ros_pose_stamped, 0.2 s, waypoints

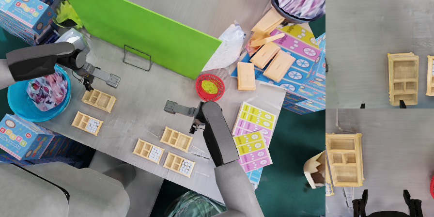R 387 -240 103, 0 0 -100, 100 0 0, 70. L 388 240 118, 0 0 -100, -100 1 0, 70. Camera 232 -151 1071, 16 7 -99, 38 -92 0
right_pose: {position: {x: 0.3869, y: -0.2404, z: 0.1034}, orientation: {x: -0.708, y: -0.706, z: 0.002, w: 0.001}}
right_gripper: {position: 0.0699}
left_pose: {position: {x: 0.3876, y: 0.2402, z: 0.1181}, orientation: {x: -0.704, y: 0.711, z: 0.002, w: 0.000}}
left_gripper: {position: 0.0700}

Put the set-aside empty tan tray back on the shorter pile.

finished: true
